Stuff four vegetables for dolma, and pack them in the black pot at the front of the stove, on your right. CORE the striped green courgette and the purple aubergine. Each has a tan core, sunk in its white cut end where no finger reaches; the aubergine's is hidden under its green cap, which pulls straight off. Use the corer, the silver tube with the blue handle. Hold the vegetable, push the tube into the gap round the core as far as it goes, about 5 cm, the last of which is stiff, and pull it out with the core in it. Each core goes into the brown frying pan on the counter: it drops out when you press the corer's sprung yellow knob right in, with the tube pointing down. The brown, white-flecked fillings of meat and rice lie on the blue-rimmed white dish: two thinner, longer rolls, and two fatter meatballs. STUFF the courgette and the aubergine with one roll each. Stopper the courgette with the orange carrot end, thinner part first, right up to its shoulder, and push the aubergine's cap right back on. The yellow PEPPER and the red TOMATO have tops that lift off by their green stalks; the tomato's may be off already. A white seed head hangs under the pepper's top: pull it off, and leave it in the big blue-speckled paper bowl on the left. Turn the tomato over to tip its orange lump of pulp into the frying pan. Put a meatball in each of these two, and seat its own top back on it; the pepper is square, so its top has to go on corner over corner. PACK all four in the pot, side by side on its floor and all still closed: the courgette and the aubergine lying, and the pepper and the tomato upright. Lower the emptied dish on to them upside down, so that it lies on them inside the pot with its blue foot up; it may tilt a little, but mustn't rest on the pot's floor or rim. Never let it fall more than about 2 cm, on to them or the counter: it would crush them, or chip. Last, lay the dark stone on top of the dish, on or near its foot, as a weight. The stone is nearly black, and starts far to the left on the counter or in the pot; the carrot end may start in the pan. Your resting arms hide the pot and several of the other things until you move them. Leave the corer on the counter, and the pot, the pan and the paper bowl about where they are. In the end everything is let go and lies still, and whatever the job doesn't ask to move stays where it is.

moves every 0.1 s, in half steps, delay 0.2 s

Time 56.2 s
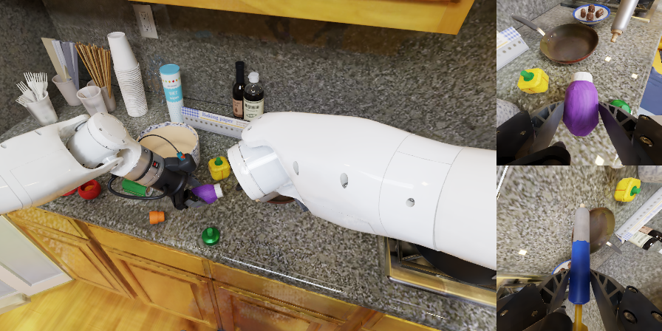C546 R526626358527577558460455580027e554538261 L467654367555582517528502404050e387578287

R494506530516482472490 L485546514496494509490
R494506528516482472490 L495554503
R496506529516480470490 L500544498
R496506529516480470490 L502530498
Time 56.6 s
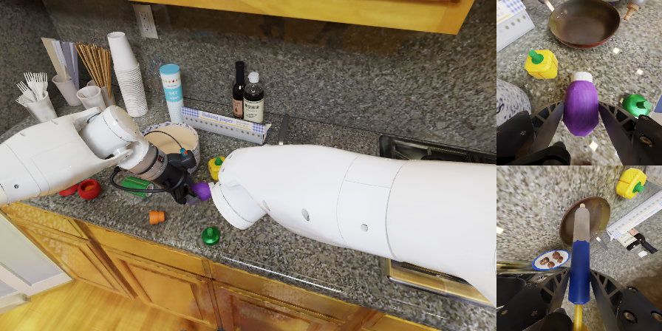C546 R525624366533560573438455565027e546538263 L462662372546587518535500406050e392577291

R496506529516482470490 L504512499500500500520
R494506530516482472490 L502504500500500500520
R494508530516480472490 L502500500500500498516
R496508529516480470490
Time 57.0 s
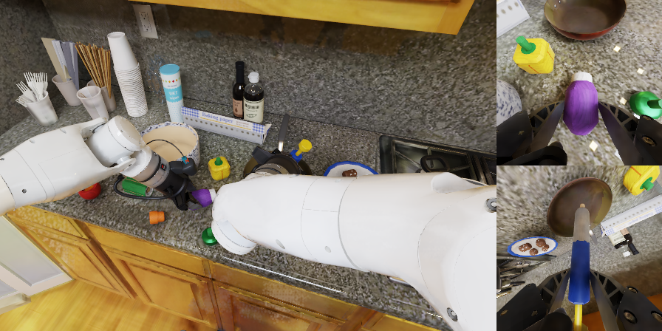C546 R523623373533542584422463550027e538540266 L462665372546587517535500406067e392578292

R497508525512484473490 L497486497
R496508521511486477490 L495470495
R497506515509492486490 L493446495
R500506508505496493490 L492432493
